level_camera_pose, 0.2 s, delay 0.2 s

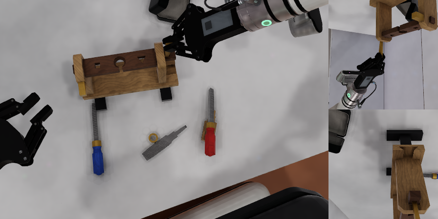R 9 688 234, -76 64 -11, 15 1 -99, 6. L -163 574 110, 67 11 74, -74 1 67, 18. Camera 923, 0 98 18, 100 0 0
R502672309424564489515501401006 L459643278567511574426501567018

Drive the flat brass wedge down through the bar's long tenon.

R502673309424564489515501401000
